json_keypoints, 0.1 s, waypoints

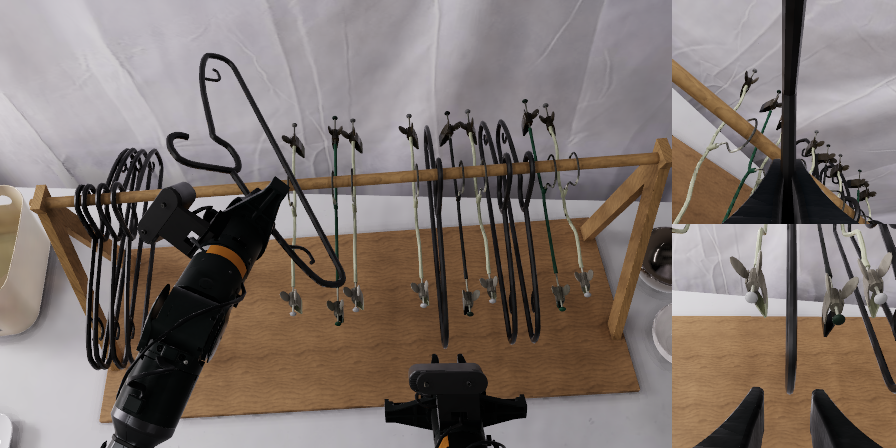R 337 -49 264, 90 9 -43, 10 -100 1, 25. L 452 184 449, 91 -7 -41, 27 -63 73, 3. Camera 10 -1 1075, 55 12 -83, 10 -99 -8
{"right": {"points": [229.3, -59.7, 315.1, 335.0, -27.2, 263.6, 339.5, -71.8, 264.0]}, "left": {"points": [342.7, 192.5, 497.5, 455.1, 176.5, 457.2, 448.9, 190.7, 440.5]}}

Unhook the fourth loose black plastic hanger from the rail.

{"right": {"points": [229.7, -61.0, 313.6, 335.7, -28.7, 262.0, 340.1, -74.7, 263.1]}, "left": {"points": [342.3, 193.0, 497.1, 454.6, 177.8, 456.5, 449.3, 190.4, 441.9]}}
